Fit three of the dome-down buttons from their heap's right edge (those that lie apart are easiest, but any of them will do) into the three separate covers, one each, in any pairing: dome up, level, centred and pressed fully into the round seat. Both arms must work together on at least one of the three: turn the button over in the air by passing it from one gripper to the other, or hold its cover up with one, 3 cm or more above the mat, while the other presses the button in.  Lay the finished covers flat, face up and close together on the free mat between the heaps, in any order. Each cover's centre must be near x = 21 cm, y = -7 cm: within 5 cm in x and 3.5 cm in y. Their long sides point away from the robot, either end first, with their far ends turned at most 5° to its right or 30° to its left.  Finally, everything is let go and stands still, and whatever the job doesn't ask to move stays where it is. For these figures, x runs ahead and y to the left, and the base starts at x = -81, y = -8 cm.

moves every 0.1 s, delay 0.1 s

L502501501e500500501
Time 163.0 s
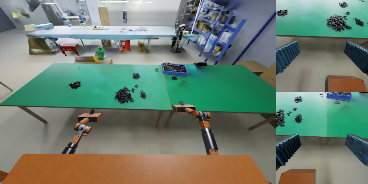C547 R593694384501568573600496502088e598655252 L395704367497567574600502503088e394658234 E500547

R496499500 L509509500498502499500e502500503
R496498501 L516515503497505497500e502500508
R497499500 L522519506496507496500e502500513
R496499500 L527522508496509496500e502499517
R497500500 L532524510496510495500e503499521
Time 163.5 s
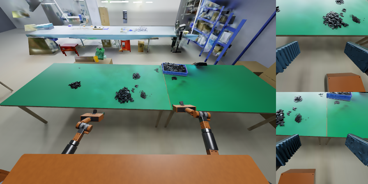C547 R593694384501568573600496502088e598655252 L402711370506570572600498493088e394657239 E500547

R498499501 L535525510495511494500e503498524
L538524512495512494500e503497527
L539522513496512493500e503496530
L540519514497512492500e503494530
L540516514498511492500e503493531
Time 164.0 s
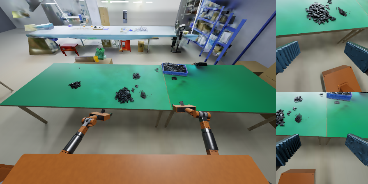C547 R593694384501568573600496502088e598655252 L420723377529572563595485472088e395655254 E500547

L539511515499510491500e504492532
L536508516500509491500e504490532
L532504518501507491500e504489533
L529500518501506492500e503488532
L526497519502505493500e503487531
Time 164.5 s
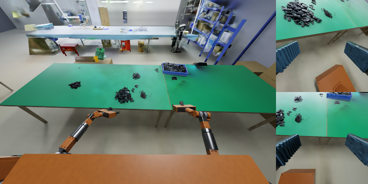C547 R593694384501568573600496502088e598655252 L437726387549565558586472458088e396650270 E500547

L522495519503503493500e503486529
L518494518502502494500e503486527
L514493517502501495500e504486525
L511492517503500495500e504487522
L509494515502499496500e503487520
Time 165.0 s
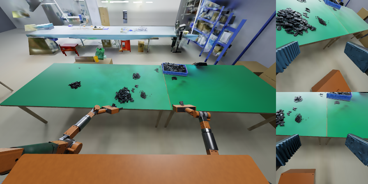C547 R593694384501568573600496502088e598655252 L444722398557556560582466454088e397643284 E500547

L507495513501499497500e503489517
L506495510501500498500e502491513
L505496506501499498500e502494508
L504499502e501498503
L504501498e501499501
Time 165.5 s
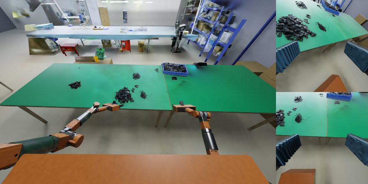C547 R593694384501568573600496502088e598655252 L445719404557552563582464455088e397638291 E500547

L504502497
L504502497
L504502497
L504502497
L503501498
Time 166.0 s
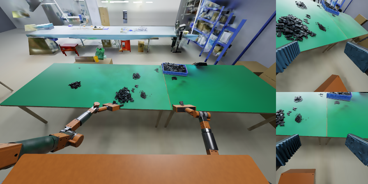C547 R593694384501568573600496502088e598655252 L445719404558553563582464455088e398638291 E500547

L502501499
hold
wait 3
L500500506
L500499512
L500497513
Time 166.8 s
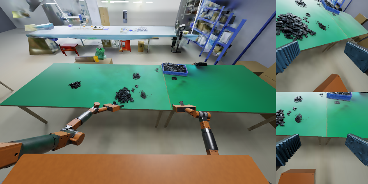C547 R593694384501568573600496502088e598656252 L445721405558553562582464455088e399635295 E500547

L501496514
L501497515
L501497517
L500500516
L500500515
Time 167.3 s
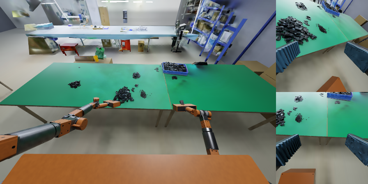C547 R602689383502568573600496501088e607654252 L456712414559552562581463454088e411622308 E500547

R500498500 L500500515
R500496500 L500500515
R500495499 L501500515
R500494499 L501500514
R500494500 L500500514
